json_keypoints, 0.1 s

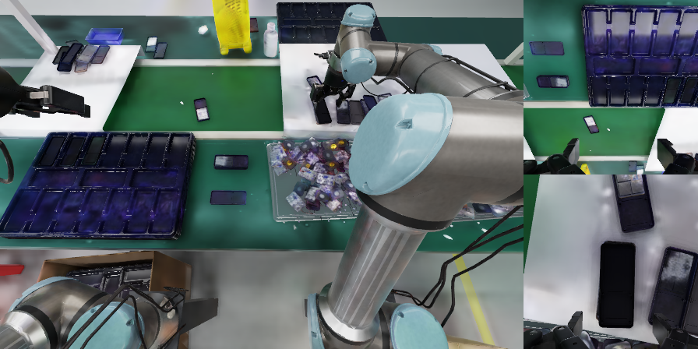R 689 -238 128, 0 0 -100, 13 -99 0, 80. L 374 370 436, 49 1 -87, -1 100 0, 88. Camera 77 2 762, 46 0 -89, 0 -100 0
{"right": {"points": [689.4, -238.1, 248.0, 682.5, -188.7, 128.0, 695.2, -287.5, 127.9]}, "left": {"points": [315.3, 368.9, 539.9, 373.9, 423.6, 435.6, 375.1, 316.0, 435.4]}}

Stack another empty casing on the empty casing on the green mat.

{"right": {"points": [699.1, -237.7, 240.3, 692.6, -188.2, 120.4, 704.9, -287.2, 120.3]}}
